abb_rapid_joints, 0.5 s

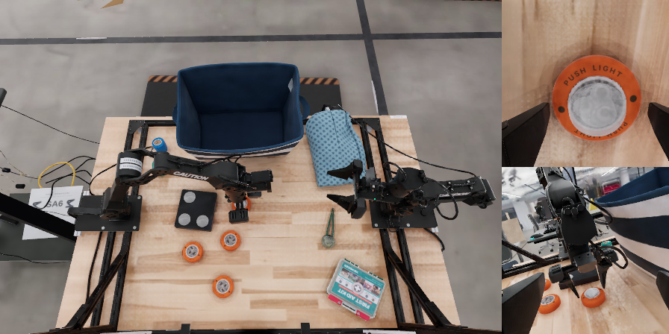R joints 5 0 2 -1 14 13, 24 -223 204, 17 99 0, 96 -16 -24, 80. L joints 4 120 84 -48 0 -1, 29 53 33, 1 -10 -99, -100 -8 0, 68. Camera -301 9 1037, 42 0 -91, -1 -100 -1
T_ROB_R: MoveAbsJ [5.3,-0.3,1.6,-1.4,14.2,13.4], vmax, fine, tool0;
T_ROB_R: g_MoveTo 79.8;
T_ROB_L: MoveAbsJ [3.9,119.8,84.2,-48.2,0.0,-0.6], vmax, fine, tool0;
T_ROB_L: g_MoveTo 68.4;

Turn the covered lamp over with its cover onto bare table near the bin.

T_ROB_R: MoveAbsJ [5.3,8.3,1.1,7.0,13.7,16.7], vmax, fine, tool0;
T_ROB_R: g_MoveTo 52.2;
T_ROB_L: MoveAbsJ [3.8,115.4,74.2,-35.9,0.0,-0.5], vmax, fine, tool0;
T_ROB_L: g_MoveTo 79.2;
